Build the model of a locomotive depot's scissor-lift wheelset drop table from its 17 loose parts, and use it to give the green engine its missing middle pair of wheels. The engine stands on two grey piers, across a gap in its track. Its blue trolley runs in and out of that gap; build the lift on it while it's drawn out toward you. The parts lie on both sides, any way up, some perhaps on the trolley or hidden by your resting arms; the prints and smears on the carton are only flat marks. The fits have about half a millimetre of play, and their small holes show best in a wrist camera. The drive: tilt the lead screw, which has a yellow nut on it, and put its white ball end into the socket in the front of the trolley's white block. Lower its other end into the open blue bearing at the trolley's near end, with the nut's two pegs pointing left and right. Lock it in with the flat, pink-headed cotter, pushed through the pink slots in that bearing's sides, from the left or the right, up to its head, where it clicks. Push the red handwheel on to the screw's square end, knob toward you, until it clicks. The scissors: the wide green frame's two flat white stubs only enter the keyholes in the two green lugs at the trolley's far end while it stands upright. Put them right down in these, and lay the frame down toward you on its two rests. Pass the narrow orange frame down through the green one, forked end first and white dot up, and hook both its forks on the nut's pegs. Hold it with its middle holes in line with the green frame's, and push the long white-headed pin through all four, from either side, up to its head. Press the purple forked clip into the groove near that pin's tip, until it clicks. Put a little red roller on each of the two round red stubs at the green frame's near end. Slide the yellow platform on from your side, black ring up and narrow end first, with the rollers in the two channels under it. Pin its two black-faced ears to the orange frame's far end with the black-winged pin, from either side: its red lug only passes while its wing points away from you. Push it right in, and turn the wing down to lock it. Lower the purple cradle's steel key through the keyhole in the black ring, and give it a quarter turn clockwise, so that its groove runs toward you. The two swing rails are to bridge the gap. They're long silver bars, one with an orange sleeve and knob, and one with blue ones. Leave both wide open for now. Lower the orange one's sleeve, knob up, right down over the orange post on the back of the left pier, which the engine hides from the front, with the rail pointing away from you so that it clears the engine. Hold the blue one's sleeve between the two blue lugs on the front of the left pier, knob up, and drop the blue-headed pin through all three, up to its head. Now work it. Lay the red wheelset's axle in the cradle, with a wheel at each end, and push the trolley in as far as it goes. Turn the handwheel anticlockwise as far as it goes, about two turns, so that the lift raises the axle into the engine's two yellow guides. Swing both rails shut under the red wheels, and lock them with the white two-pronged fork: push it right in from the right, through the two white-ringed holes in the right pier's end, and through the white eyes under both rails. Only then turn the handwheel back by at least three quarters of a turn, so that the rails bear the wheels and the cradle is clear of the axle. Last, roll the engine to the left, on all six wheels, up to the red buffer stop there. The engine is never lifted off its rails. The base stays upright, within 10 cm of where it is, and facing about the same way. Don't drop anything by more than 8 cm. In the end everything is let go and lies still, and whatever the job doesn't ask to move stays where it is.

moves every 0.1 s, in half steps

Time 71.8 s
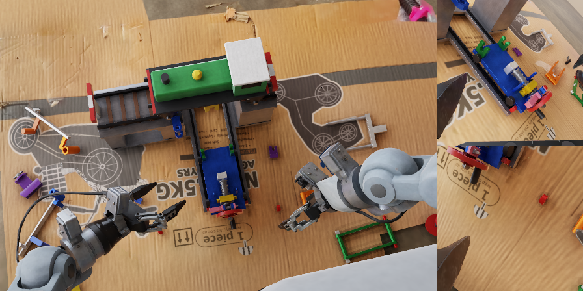C573 R537778293457590491565537566100e636651286 L472765307574536557566444450101e407677198

R557508496510480502500e519464499 L474492545513510507500e487502544
R557508496510480502500e515466500 L480494532509508506500
R563506497513474505500 L484500523507506504500
R563510497508482500500 L486498521505504503500
